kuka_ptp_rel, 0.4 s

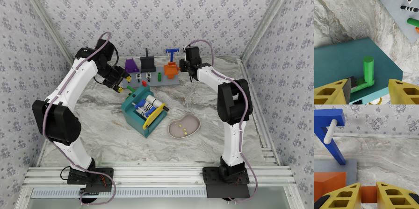R joints 17 123 94 -9 9 8, 581 -162 131, 79 7 -62, 8 -100 -1, 14. L joints -16 104 101 -70 19 -65, 375 152 209, 18 -38 -91, 71 -58 39, 40. Camera -112 -3 855, 50 1 -86, 0 -100 -1

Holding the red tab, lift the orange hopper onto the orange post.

R: PTP_REL {A1 0.06, A2 -0.13, A3 -0.38, A4 0.29, A5 -0.16, A6 0.22}
R: GRIP(0.0)
L: PTP_REL {A1 0.00, A2 0.00, A3 0.00, A4 0.00, A5 0.00, A6 -0.06}
L: GRIP(39.6)
